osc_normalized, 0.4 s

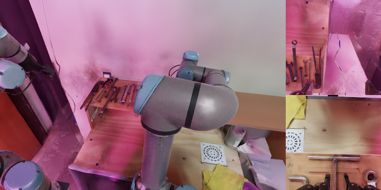R 546 -306 341, -4 0 -100, 2 100 -1, 24. L 373 382 576, 48 2 -88, -4 100 1, 88. Camera -237 -186 1029, 76 12 -63, 15 -99 0

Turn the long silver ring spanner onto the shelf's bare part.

[0.481, 0.654, 0.025, -0.003, -0.036, 0.032, 0.46, 0.000, 0.000, 0.000, 0.000, 0.000, 0.000, -1.00]
